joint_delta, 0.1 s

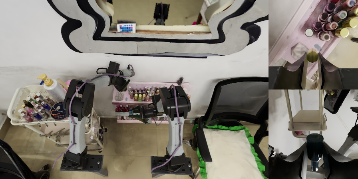R joints 10 126 45 7 -69 108, 279 -9 100, -6 93 -35, -100 -6 1, 27. L joints -16 124 85 -19 25 30, 462 39 114, 35 -54 -77, -82 -58 3, 20. Camera -97 -41 950, 55 1 -83, 3 -100 0

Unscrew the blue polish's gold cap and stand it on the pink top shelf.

R500500500500500500473 L509513501542527510480
